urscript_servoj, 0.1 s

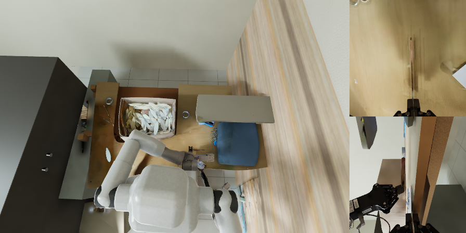R joints -58 19 -6 -85 91 1 63, 144 -212 2, 94 35 -1, -1 0 -100, 2. L joints -67 -11 111 -93 -113 63 71, 275 -137 20, 43 -9 -90, -91 -3 -42, 1. Camera 63 -46 1204, 36 2 -93, 4 -100 -1
servoj([-1.0143, 0.3313, -0.0964, -1.4919, 1.5941, 0.0229, 1.1014]) # right
rq_move(249) # right
servoj([-1.1718, -0.1867, 1.9458, -1.6261, -1.9730, 1.0956, 1.2406]) # left
rq_move(253) # left

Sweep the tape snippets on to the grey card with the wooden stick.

servoj([-1.0113, 0.3306, -0.0971, -1.4863, 1.5935, 0.0229, 1.1044]) # right
rq_move(201) # right
rq_move(219) # left
